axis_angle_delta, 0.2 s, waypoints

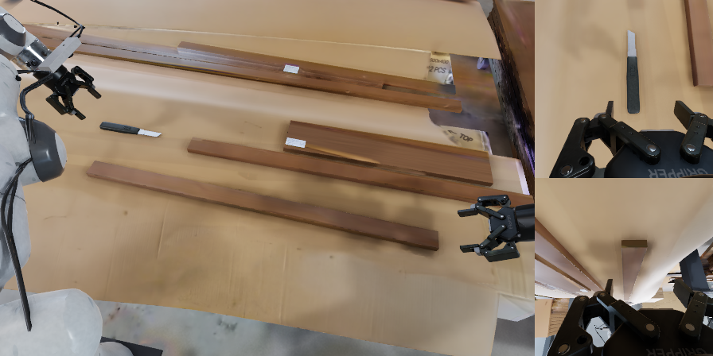R 437 -378 94, 4 75 -66, -100 7 1, 88. L 652 654 94, -1 -51 -86, -100 3 -1, 88. Camera 6 -20 812, 56 12 -82, 20 -98 -1

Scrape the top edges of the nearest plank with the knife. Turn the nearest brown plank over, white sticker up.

right position: 0.3 0.3 0.1; rotation: 0.91 -0.34 0.24 1.8
left position: 0.0 0.1 0.4; rotation: -0.51 0.32 -0.80 0.6
